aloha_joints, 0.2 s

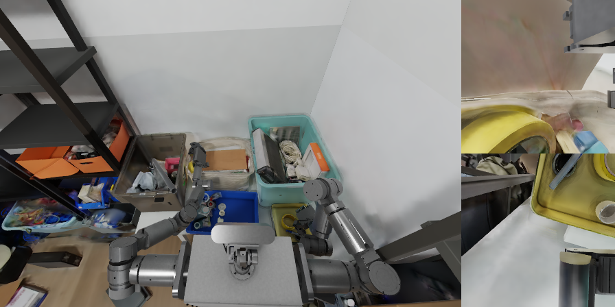R joints 9 110 -58 -131 36 97 136, 279 -379 143, -33 -37 -87, -91 38 19, 121, tips -60 -30 152, -102 -168 146, -77 -189 143, -6 -90 63. L joints -131 -114 -133 29 -139 -32 72, 734 345 197, 13 76 -64, 88 21 43, 118, tips -63 52 146, -89 183 129, -69 211 123, -11 105 33. Camera -111 8 1214, 66 5 -75, 3 -100 -3
[-2.291, -1.989, -2.326, 0.499, -2.421, -0.551, 1.249, 0.92, -0.063, 0.052, 0.146, -0.089, 0.183, 0.129, -0.069, 0.211, 0.123, -0.011, 0.105, 0.033, 0.156, 1.925, -1.008, -2.286, 0.628, 1.688, 2.366, 0.98, -0.060, -0.030, 0.152, -0.102, -0.168, 0.146, -0.077, -0.189, 0.143, -0.006, -0.090, 0.063]

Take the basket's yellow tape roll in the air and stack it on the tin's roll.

[-2.289, -1.987, -2.323, 0.507, -2.415, -0.543, 1.239, 0.92, -0.064, 0.051, 0.146, -0.089, 0.182, 0.129, -0.069, 0.211, 0.123, -0.011, 0.105, 0.032, 0.156, 1.925, -1.008, -2.286, 0.628, 1.688, 2.366, 1.00, -0.060, -0.031, 0.151, -0.101, -0.167, 0.146, -0.077, -0.188, 0.143, -0.006, -0.090, 0.064]
